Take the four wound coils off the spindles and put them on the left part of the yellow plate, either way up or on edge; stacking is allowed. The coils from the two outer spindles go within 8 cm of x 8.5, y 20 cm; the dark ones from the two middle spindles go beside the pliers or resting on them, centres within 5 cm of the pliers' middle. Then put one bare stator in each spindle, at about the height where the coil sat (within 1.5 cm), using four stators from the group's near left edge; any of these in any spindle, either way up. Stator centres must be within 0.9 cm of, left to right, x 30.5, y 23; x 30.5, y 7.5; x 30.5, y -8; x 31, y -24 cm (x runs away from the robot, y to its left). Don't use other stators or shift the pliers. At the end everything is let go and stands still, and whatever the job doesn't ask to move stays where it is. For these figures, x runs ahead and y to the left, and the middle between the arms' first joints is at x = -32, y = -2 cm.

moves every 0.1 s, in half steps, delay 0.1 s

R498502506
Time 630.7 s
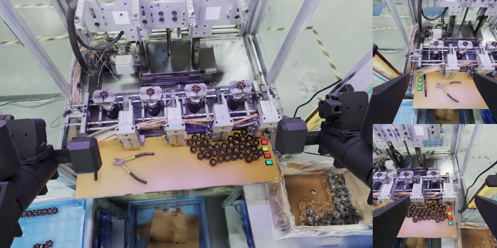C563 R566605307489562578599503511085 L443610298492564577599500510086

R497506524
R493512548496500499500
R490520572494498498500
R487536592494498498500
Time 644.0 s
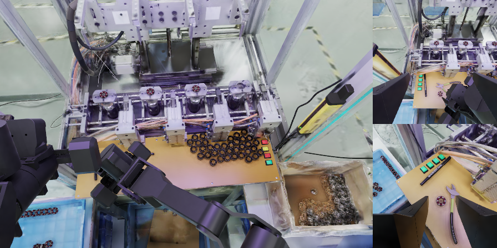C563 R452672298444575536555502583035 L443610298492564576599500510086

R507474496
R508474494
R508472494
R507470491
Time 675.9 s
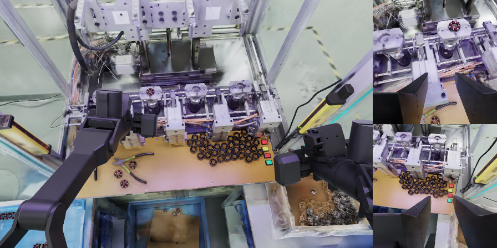C563 R570629298484576563597502523029 L465658341506574567600501490035

L530490571502504501500
L530492562502506501500
L527496553
L525498544
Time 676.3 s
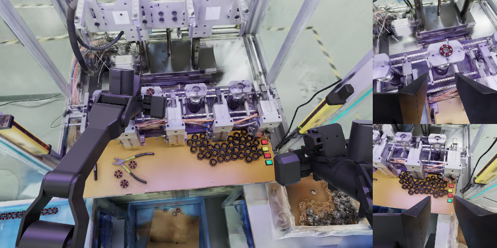C563 R570629298484576563597502523029 L471658354508573567599501487035

L520500534500502500500
L514500525
L509502513
L505502504
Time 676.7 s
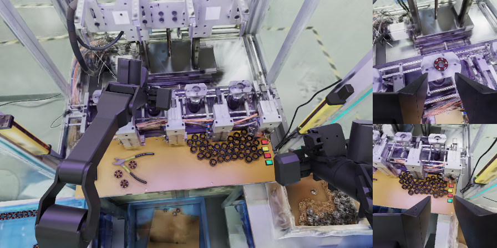C563 R570629298484576563597502523029 L474658359509573567599501486035

hold
hold
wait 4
L501506511
L504514522
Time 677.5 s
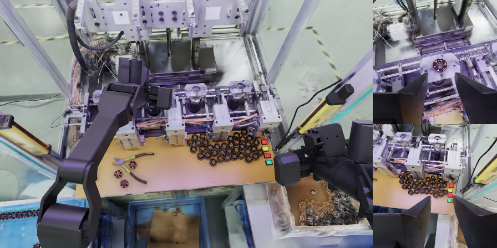C563 R570629298484576563597502523029 L475659361509573567599501486035

L505516526500502500500
L504514522
L505516520
L503518519
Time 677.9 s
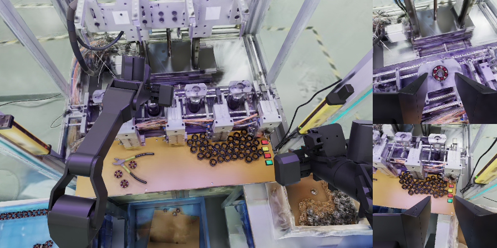C563 R570629298484576563597502523029 L476662365509573567599501486035

L502518515
L500516508
L502514507
L501512504
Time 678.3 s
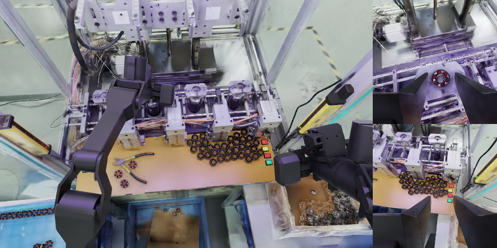C563 R570629298484576563597502523029 L476665367509574567599501486035

L499508502
L500506500500500500494
L502502501500500500494
L502504499500500500488
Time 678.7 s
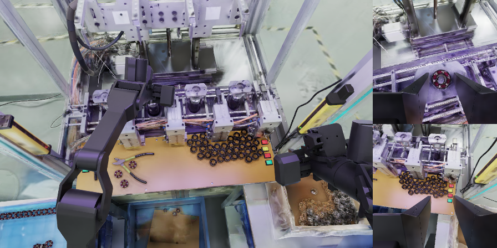C563 R570629298484576563597502523029 L476666367509573567599501486026

L500504500500500500488
L501502498500502500488
L501498498500502500488
L501486498499500502488
